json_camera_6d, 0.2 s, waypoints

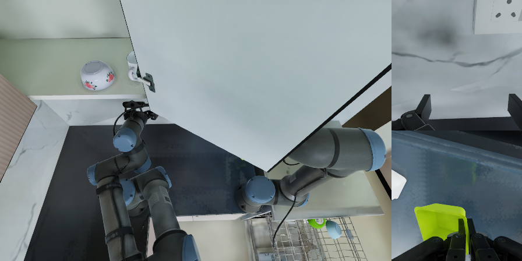R 291 156 1071, -52 39 77, 21 92 -32, 4. L -249 -108 934, 0 -48 88, 100 1 0, 88. Camera 1069, 0 -50 -86
{"right": {"position": [0.291, 0.156, 1.071], "rotation": [0.831, 0.009, 0.556, 0.207, 0.923, -0.325], "gripper": 0.004}, "left": {"position": [-0.249, -0.108, 0.934], "rotation": [0.006, -0.878, -0.478, 1.000, 0.005, 0.002], "gripper": 0.088}}

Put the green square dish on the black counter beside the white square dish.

{"right": {"position": [0.235, 0.119, 1.108], "rotation": [0.765, -0.243, 0.597, 0.423, 0.887, -0.182], "gripper": 0.000}, "left": {"position": [-0.249, -0.108, 0.934], "rotation": [0.006, -0.878, -0.478, 1.000, 0.005, 0.002], "gripper": 0.088}}
